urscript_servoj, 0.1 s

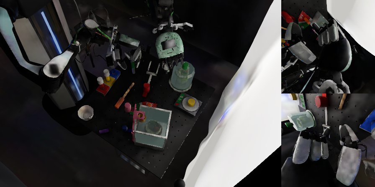R joints -21 -105 44 -91 -74 -7, 335 86 77, 9 6 -99, -76 -64 -10, 33, tips 42 103 68, 45 43 74, 24 75 5, 38 75 -8, 53 71 -22. L joints -6 -62 67 -8 31 89, 494 115 179, -18 -18 -97, 71 -71 0, 41, tips 20 -107 77, 22 -40 78, 16 -73 12, 32 -74 0, 49 -73 -10. Camera 724 -396 902, -28 41 -87, 82 57 0
servoj([-0.3650, -1.8265, 0.7635, -1.5953, -1.2865, -0.1217]) # right
rq_move(168) # right
set_thumb([0.042, 0.103, 0.068]) # right
set_index([0.045, 0.043, 0.074]) # right
set_middle([0.024, 0.075, 0.005]) # right
set_ring([0.038, 0.075, -0.008]) # right
set_little([0.053, 0.071, -0.022]) # right
servoj([-0.1040, -1.0775, 1.1718, -0.1366, 0.5497, 1.5583]) # left
rq_move(145) # left
set_thumb([0.020, -0.107, 0.077]) # left
set_index([0.022, -0.040, 0.078]) # left
set_middle([0.016, -0.073, 0.012]) # left
set_ring([0.032, -0.074, 0.000]) # left
set_little([0.049, -0.073, -0.010]) # left

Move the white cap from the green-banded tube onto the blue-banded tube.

servoj([-0.3713, -1.9780, 0.8778, -1.5591, -1.3616, -0.1326]) # right
rq_move(151) # right
set_index([0.045, 0.044, 0.074]) # right
rq_move(128) # left
set_thumb([0.020, -0.106, 0.077]) # left
set_index([0.022, -0.041, 0.078]) # left
